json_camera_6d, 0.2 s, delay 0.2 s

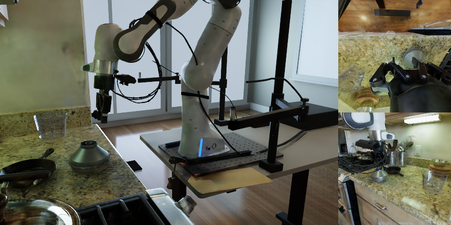R -249 27 1031, -9 99 12, 42 14 -89, 63. Camera 416, 0 -97 -25
{"arm": {"position": [-0.249, 0.027, 1.031], "rotation": [0.901, 0.030, 0.433, 0.424, 0.144, -0.894], "gripper": 0.063}}

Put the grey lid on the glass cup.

{"arm": {"position": [-0.259, 0.055, 0.942], "rotation": [0.893, 0.062, 0.446, 0.424, 0.215, -0.880], "gripper": 0.082}}
